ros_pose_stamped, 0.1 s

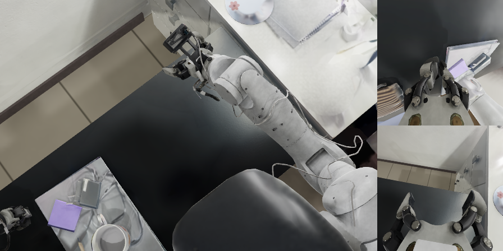R 554 -242 124, 80 13 -59, 17 -99 1, 120. L 483 354 8, 1 -37 -93, 0 -93 37, 0. Camera 174 28 1206, 18 -15 -97, -63 -78 0
right_pose: {position: {x: 0.5542, y: -0.2416, z: 0.1239}, orientation: {x: -0.889, y: -0.077, z: -0.451, w: 0.035}}
right_gripper: {position: 0.1202}
left_pose: {position: {x: 0.4829, y: 0.3540, z: 0.0080}, orientation: {x: 0.982, y: -0.001, z: 0.006, w: 0.189}}
left_gripper: {position: 0.0000}

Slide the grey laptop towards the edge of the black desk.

left_pose: {position: {x: 0.4839, y: 0.3515, z: 0.0050}, orientation: {x: 0.982, y: 0.001, z: -0.004, w: 0.189}}
